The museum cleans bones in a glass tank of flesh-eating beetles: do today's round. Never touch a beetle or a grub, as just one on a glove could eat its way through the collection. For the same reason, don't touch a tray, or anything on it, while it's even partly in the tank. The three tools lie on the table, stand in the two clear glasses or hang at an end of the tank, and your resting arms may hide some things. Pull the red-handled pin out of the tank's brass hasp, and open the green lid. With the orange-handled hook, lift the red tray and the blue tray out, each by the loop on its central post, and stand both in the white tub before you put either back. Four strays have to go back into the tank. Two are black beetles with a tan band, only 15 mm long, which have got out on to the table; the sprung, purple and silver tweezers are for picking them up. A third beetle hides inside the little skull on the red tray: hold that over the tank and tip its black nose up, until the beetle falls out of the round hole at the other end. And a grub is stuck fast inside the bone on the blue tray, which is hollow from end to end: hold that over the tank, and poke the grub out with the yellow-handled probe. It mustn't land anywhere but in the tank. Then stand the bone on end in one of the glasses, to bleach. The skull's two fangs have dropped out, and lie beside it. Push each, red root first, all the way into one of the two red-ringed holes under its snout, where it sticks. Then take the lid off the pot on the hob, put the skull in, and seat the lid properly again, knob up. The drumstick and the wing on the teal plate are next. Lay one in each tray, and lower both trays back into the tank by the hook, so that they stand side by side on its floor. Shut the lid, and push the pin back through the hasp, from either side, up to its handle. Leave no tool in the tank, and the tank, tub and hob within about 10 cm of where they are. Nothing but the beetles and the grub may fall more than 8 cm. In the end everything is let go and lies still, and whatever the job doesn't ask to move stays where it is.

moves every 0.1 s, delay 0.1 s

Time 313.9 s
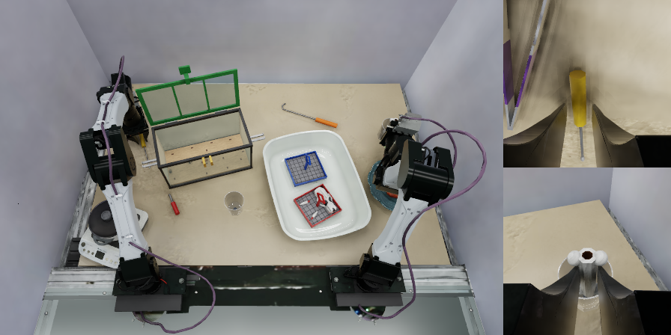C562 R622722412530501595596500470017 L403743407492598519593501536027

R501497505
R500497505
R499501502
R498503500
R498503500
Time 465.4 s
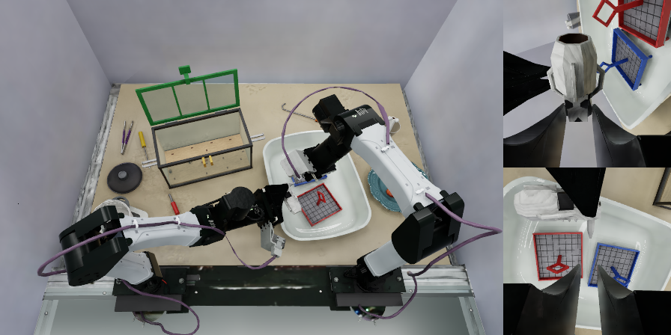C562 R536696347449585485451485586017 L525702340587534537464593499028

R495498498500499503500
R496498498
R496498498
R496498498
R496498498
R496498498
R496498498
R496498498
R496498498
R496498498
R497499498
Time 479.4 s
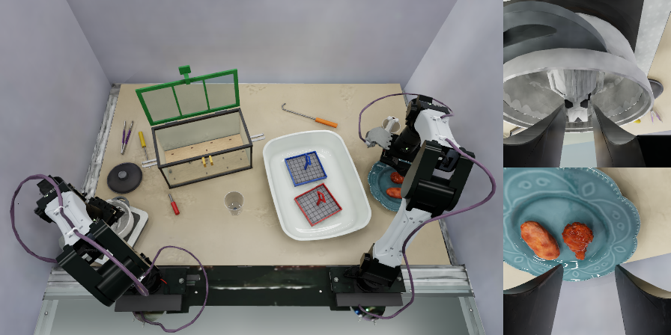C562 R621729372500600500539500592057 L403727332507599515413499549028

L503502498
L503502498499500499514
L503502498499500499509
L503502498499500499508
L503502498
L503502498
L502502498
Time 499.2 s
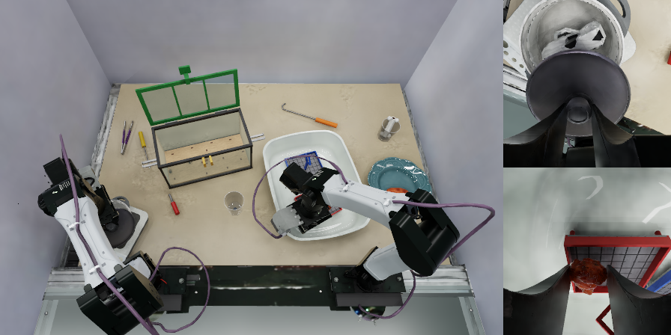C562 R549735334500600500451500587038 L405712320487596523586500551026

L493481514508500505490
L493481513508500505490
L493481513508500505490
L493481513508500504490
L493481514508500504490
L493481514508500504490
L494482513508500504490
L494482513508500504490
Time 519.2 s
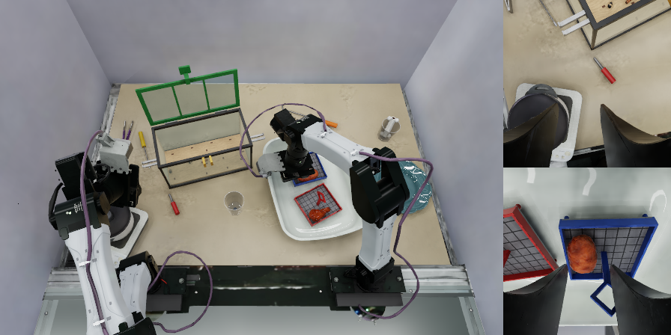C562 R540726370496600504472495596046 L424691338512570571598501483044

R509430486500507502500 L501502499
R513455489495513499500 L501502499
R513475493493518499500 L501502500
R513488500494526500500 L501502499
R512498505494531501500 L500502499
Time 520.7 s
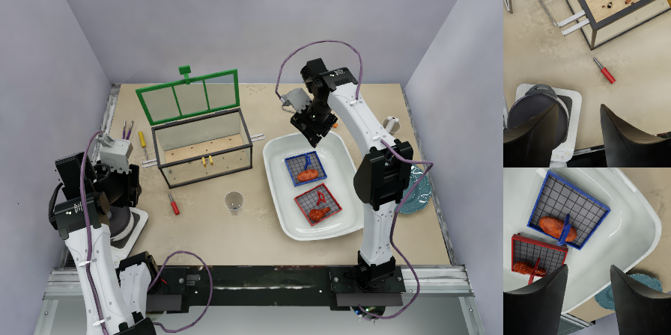C562 R550707385489599512569498572046 L424691338512570571598501483044

R506495522500545510500 L501502499
R505494527502545511500 L500502499
R505494528502545512500 L500502499
R505494529502545512500 L500502499
R506494529502545513500 L501502499
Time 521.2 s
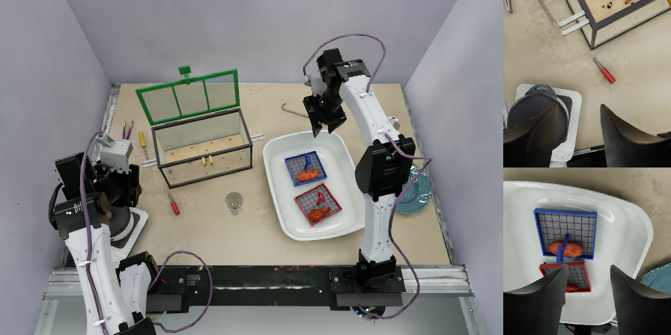C562 R555707393487598517596508528046 L424691338512570571598501483044

R506493531502545513500 L500502499
R506493531502545513500 L500502499
R506493532502545513500 L500502499
R506493531502545514500 L500502499
R506493532502544514500 L500502499
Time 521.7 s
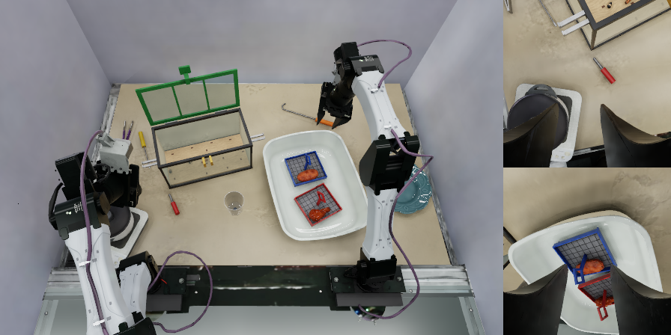C562 R559707401486596523595520477046 L424691338512570571598501483044

R507492533503544514500 L501502499
R507491534503544514500 L500502499
R508497531501545514500 L500502499
R508502529499545515500 L500502499
R509502530500545515500 L500502499
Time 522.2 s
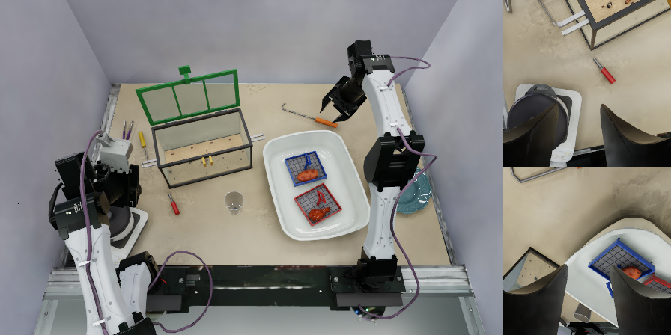C562 R563707409485595528569530434046 L424691338512570571598501482044

R510502530500545515500 L500502499
R510502531500545516500 L500502499
R510499532501545516500 L500502499
R513506533501545514500 L500502499
R516514533499546513500 L500502499
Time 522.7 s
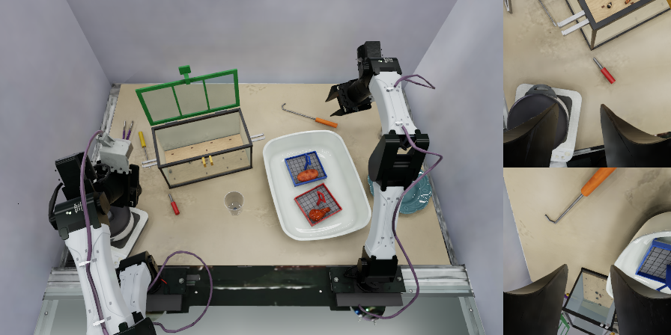C562 R567708417485593533522536409046 L424691338512570571598501482044

R515531532496543511493 L500502499
R515546531492541510493 L500502499
R513552525490534507490 L500502499
R512551520490528504494 L500502499
R511533517494520501494 L500502499
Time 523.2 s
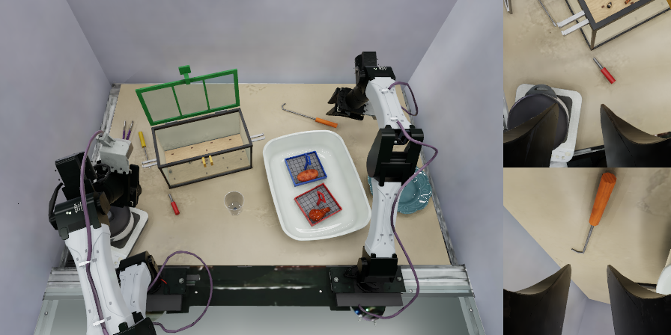C562 R570724424486595527477524406037 L424691338512570571598501482044

R510516517498515500500 L500502499
R509501514501510498500
R508496510502507498500
R502503501499503497500
R497510497498499497500
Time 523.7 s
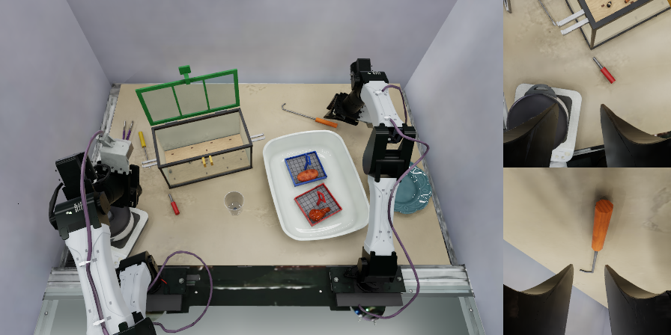C562 R570731427487596524465518408033 L424691338512570570598501482044

R497510497498499497500
R498510497498500497500
R500507499499500497500
R500505500
R500504501
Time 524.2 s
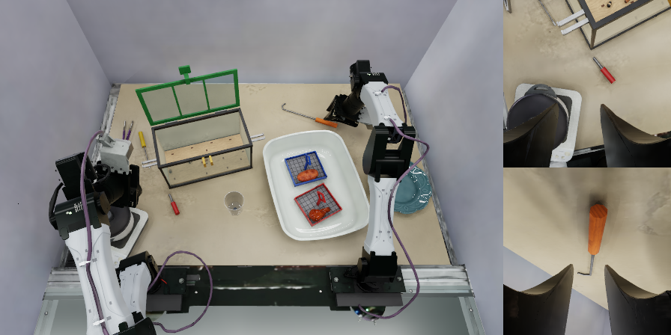C562 R570733426487597522465517408033 L424691338512570570598501482044

R500504501
R500504501
R500504501
R500504501
R500504501
R500503501
R500502502
R500502502
R500502502
R500502502
R500502502
R500502502
R500502502
R499502502
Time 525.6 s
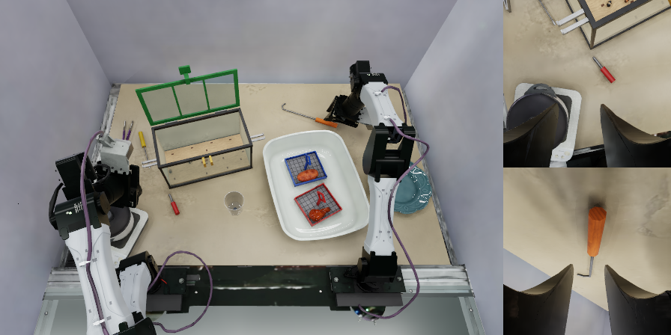C562 R571733426488597522465516408033 L424691338512570570598501482044

R499502501
R498501501
hold
hold
hold
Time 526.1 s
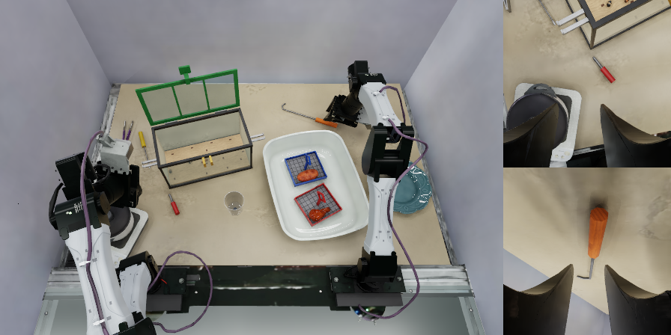C562 R570734426489597522465518408033 L424691338512570570598501482044

hold
R501488504504504501500
R502475508509508501500
R502503505505508500500
R502525503501507500500
R500522507502505500500
R500518508502503500500
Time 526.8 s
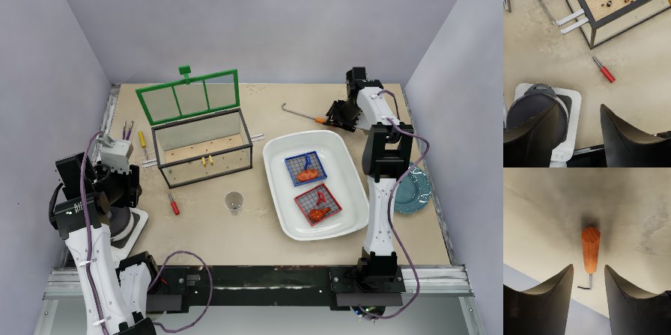C562 R571740426491597522461517410033 L424691338512570570598501482044

R499514503501501501500
R498510498499498501500
R498505496
R498503496
R498503496
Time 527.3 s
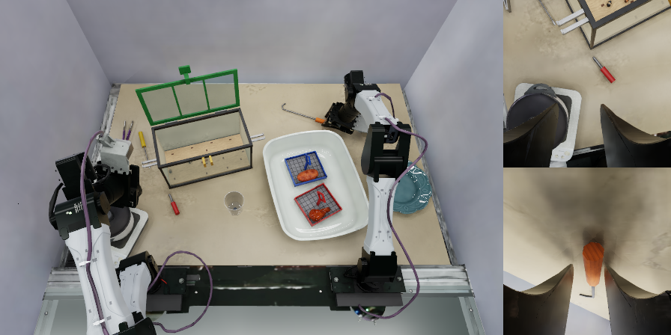C562 R571743427491597524460518410033 L424691338512570570598501482044

R498503496
R498503496
R498503496
R498503496
R498503496
R498503496
R498503496
R499503497
R499503497
R499503496
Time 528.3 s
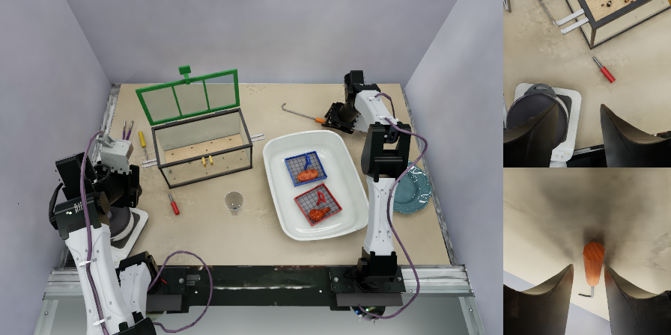C562 R571743427491597524461519410033 L424691338512570570598501482044

R500501498
R500500500500500500500
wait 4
R500500500500500500466
R500500500500500500466
R500499500500500500478
R500498501501501500484
R500498501501501500484
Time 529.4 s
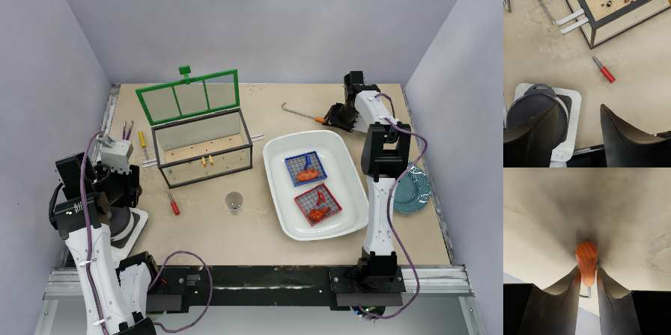C562 R570744426490597523462518409016 L424691338512570570598501482044

R500498501501501500484
R501498501
R501498501
R500498501
R500498501
R500498501
R500498501
R500498501
R500498501
R500498501
R500498501
R501498501
R501498501
hold
R500475502502500500490
R500453503503500500490
R501435501504500499490
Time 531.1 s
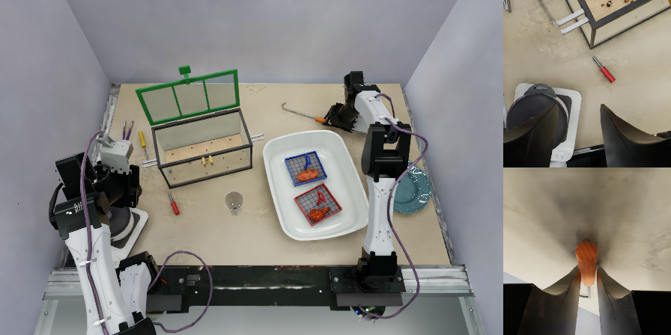C562 R570744426490597523462518409016 L424691338512570570598501482044

R503418500505499498490
R505417488508493494490
R506419474510488490490
R509418458514479484490
R511416451518473479490
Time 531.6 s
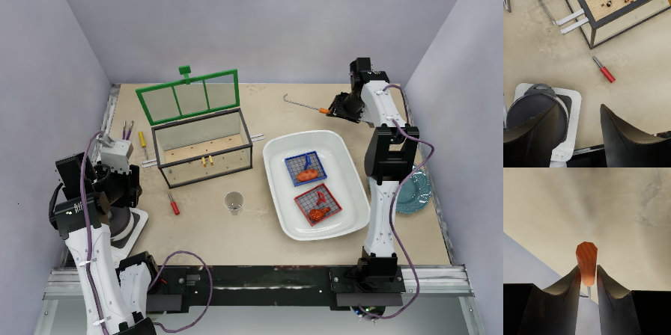C562 R571725422493596526467522408016 L424691338512570570598501482044

R515414453523468476490
R519413458526467475490
R519415460526465474490
R518418460526465473490
R514423456523464474490
